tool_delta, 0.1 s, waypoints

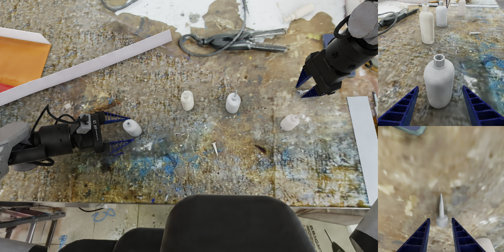R 296 705 306, -19 98 -6, 35 1 -94, 34. L -230 691 190, 92 31 24, 25 -1 -97, 67. Camera 725, -7 96 27, 100 7 0

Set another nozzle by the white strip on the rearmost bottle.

R499502506499500500466 L503500513499501501459
